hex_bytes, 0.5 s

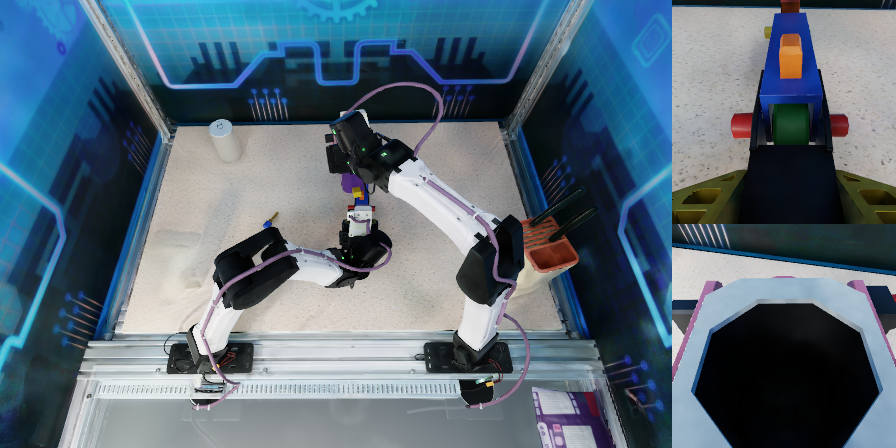R 28 693 586, -12 67 73, 98 -2 18, 73. L 54 886 509, 9 38 92, 100 -6 -7, 40. Camera 951, -1 87 49, 100 2 0

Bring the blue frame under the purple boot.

80C8077F97EF8027FE5AC7DD84587E8F27F97B2B70
